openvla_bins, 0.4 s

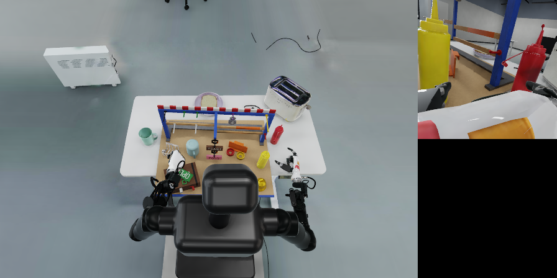R 424 91 1337, -71 -63 32, 70 -69 19, 95, tips -47 91 189, -47 207 191, -51 123 149, -71 125 142, -93 128 136. L -197 146 1272, -31 35 88, 37 -81 45, 73, tips -1 118 174, 0 211 181, 17 140 131, 32 150 122, 53 158 115. Camera 1299, 0 -51 -86

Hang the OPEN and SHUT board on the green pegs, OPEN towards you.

128 128 128 128 128 128 255 128 128 128 128 128 128 128 128 128 128 128 128 128 128 128 138 134 128 120 137 130 195 128 128 128 128 128 128 128 128 128 128 128 128 128 128 128
